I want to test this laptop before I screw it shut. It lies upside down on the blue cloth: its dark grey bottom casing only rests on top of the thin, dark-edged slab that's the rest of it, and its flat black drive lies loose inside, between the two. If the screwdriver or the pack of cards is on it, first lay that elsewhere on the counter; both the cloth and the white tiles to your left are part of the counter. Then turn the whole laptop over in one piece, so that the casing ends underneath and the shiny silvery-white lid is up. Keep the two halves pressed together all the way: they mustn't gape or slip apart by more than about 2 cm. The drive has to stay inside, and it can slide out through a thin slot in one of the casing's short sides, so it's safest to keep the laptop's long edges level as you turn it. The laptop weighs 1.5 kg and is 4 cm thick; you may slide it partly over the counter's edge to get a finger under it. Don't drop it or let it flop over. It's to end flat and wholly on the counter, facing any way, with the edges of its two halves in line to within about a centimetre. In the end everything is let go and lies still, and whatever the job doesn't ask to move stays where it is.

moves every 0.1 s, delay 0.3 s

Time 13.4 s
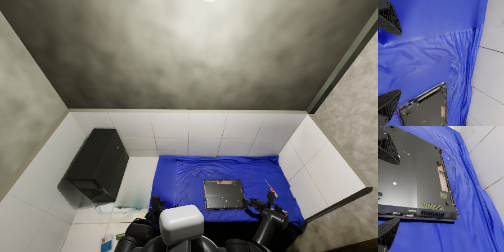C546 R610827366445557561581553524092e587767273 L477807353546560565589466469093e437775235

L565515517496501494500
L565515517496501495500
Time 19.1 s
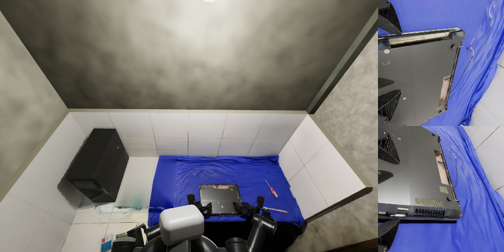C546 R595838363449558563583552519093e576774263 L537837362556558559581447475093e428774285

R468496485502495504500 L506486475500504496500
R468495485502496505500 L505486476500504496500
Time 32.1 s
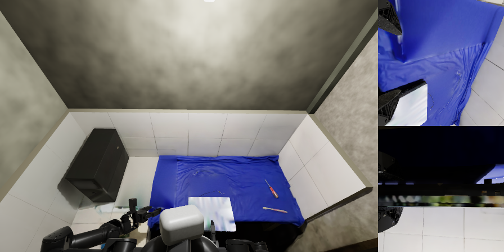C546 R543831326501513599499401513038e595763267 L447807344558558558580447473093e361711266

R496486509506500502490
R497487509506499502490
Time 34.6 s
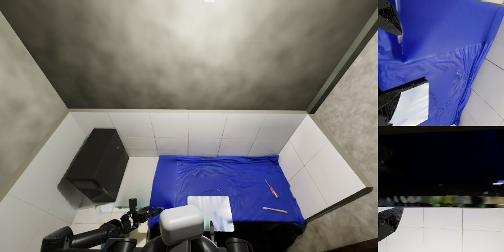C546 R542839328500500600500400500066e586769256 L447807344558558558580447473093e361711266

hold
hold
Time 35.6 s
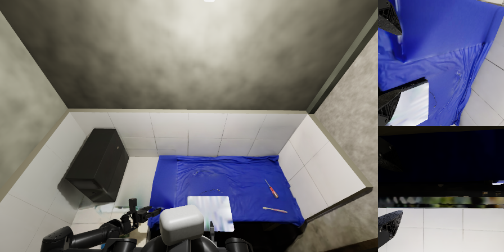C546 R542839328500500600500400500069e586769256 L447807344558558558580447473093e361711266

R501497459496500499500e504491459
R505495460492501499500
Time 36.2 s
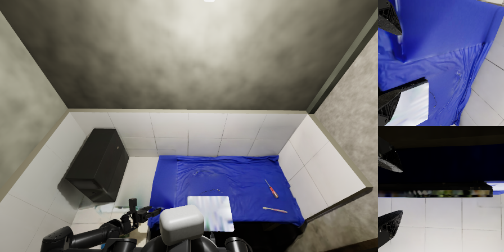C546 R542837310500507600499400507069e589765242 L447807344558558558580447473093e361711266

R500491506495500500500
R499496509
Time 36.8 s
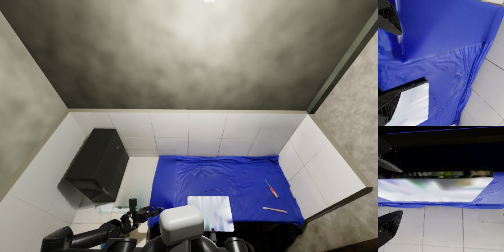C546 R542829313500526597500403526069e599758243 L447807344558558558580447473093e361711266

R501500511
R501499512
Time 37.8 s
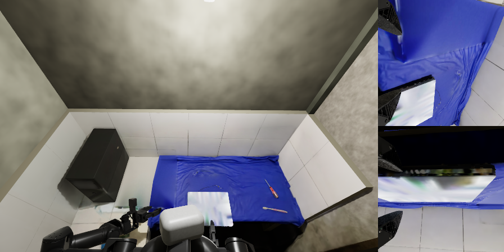C546 R542829326500527596500404527070e599760249 L447807344558558558580447473093e361711266

R501497523
R501497523
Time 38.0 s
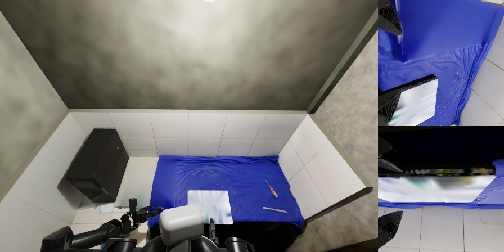C546 R542829329500527596500404527070e599760250 L447807344558558558580447473093e361711266

R501497522
R501497522
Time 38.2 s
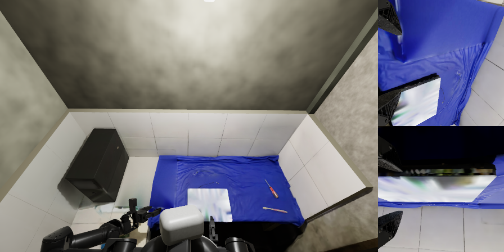C546 R542829333500527596500404527070e598760252 L447807344558558558580447473093e361711266

R501498522
R501497522
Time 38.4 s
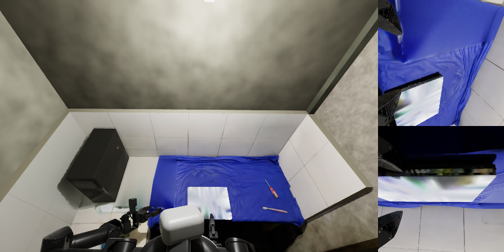C546 R542829336500527596500404527070e598761254 L447807344558558558580447473093e361711266

R502497518
R502497514e499501501
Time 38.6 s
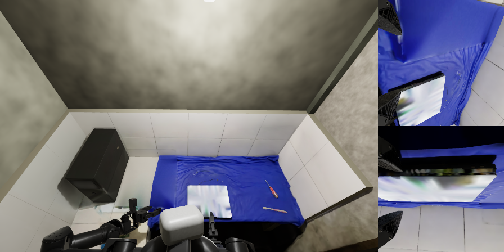C546 R542829340500527596500404527070e598761256 L447807344558558558580447473093e361711266

R501498509e499501499
R502498504
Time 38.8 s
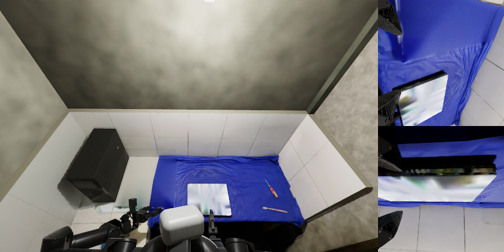C546 R542829343500527596500404527070e598761257 L447807344558558558580447473093e361711266

R502499502
R502499502
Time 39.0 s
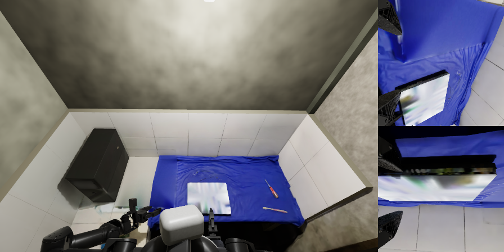C546 R542828345500527596500404527070e598761258 L447807344558558558580447473093e361711266

R502499502
R502499502
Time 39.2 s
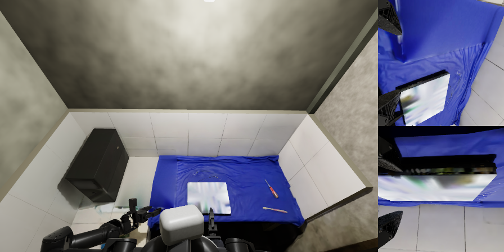C546 R542828346500526596500404526070e598762258 L447807344558558558580447473093e361711266

R502499502
R501499502
R501499502
R501499502
R501499502
R501499502
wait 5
R500498491
R501497481
R508493466499499501506
R517489456498499501506
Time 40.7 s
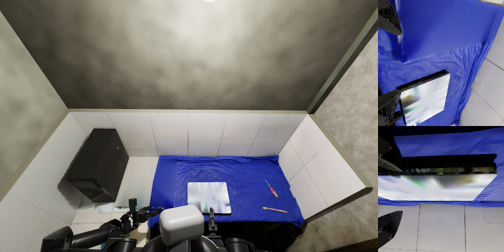C546 R542828346500526597500403526070e598761257 L447807344558558558580447473093e361711266

R528482460498500500516
R533479467498500500513
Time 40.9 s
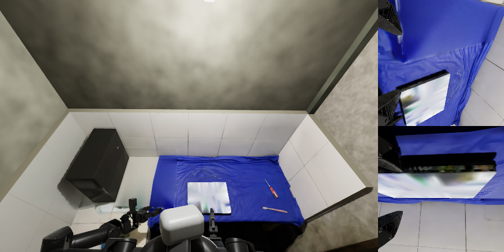C546 R543826342501524597500403524071e599760255 L447807344558558558580447473093e361711266

R527483477499500500514
R518490482498500501509
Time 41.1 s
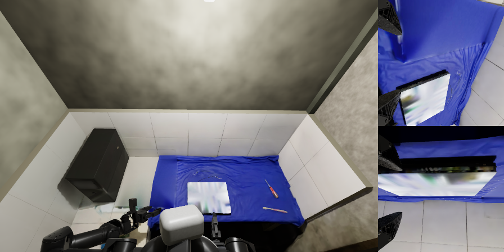C546 R547822335500524597500403524076e604755251 L447807344558558558580447473093e361711266

R507496489498500501505
R502501493
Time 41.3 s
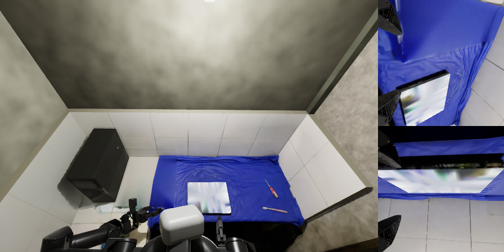C546 R554817330501524597499403524085e609749249 L447807344558558558580447473093e361711266

R498503495
R498503495
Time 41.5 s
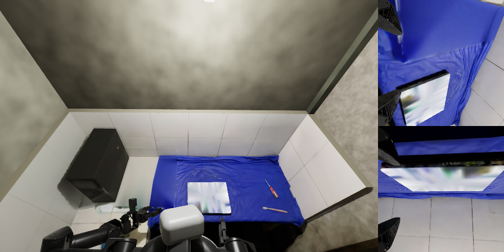C546 R557815327501524597500403524091e612745248 L447807344558558558580447473093e361711266

R498502496
R498502496
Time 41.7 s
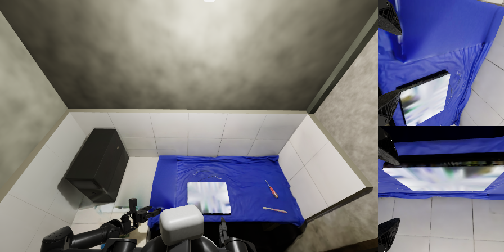C546 R558815327501525597500403525092e612745248 L447807344558558558580447473093e361711266

R498503496e500499494
R498503495e500499494
R499504494
R499504495
R499503496
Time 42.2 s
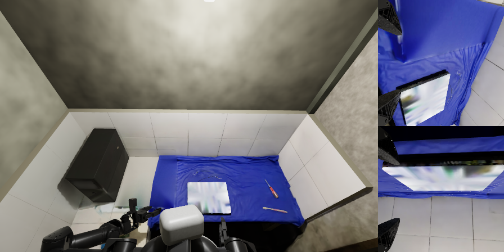C546 R557815327501524597500403524092e612745247 L447807344558558558580447473093e361711266

R499503495
R498503495
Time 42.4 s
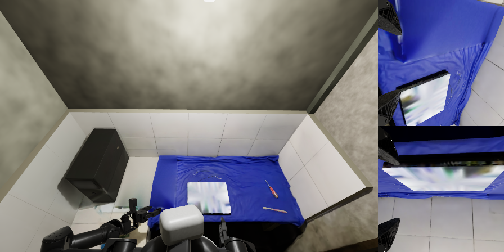C546 R558815327501525597500403525092e612745247 L447807344558558558580447473093e361711266

R498503495
R498503496
R498503496
R498503496
R498503496
R498503496
R499502496
R499502497
R500502498
hold
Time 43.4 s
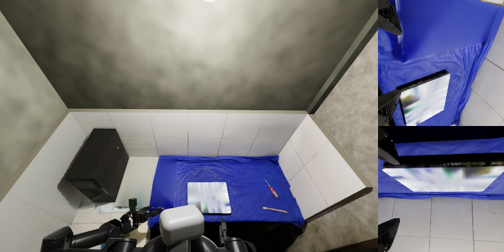C546 R557815327500525597500403525092e612745247 L447807344558558558580447473093e361711266

hold
hold
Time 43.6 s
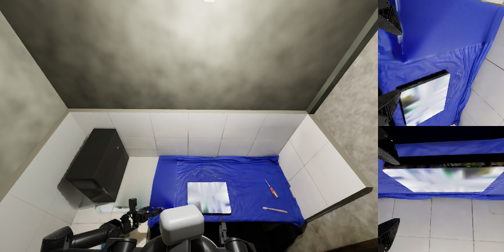C546 R557815326500525597500403525092e612745247 L447807344558558558580447473093e361711266

hold
hold
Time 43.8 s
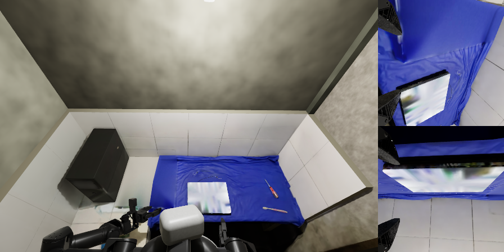C546 R557815326500525597500403525092e612745247 L447807344558558558580447473093e361711266

hold
hold
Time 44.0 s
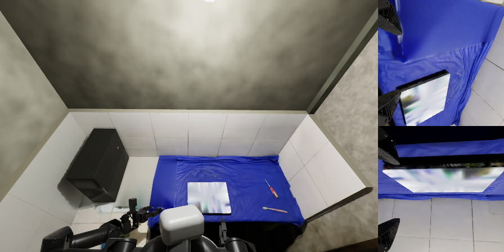C546 R557816326500526597500403526092e612745246 L447807344558558558580447473093e361711266

hold
hold
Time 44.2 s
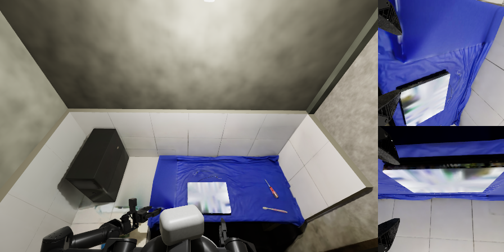C546 R557816326500526597500403526092e612745246 L447807344558558558580447473093e361711266

hold
hold
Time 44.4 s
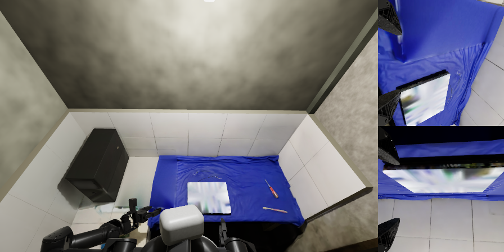C546 R557816326500526597500403526092e612745246 L447807344558558558580447473093e361711266

hold
hold
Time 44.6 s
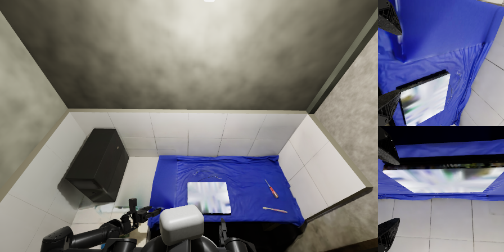C546 R557816326500526597500403526092e612745246 L447807344558558558580447473093e361711266

done
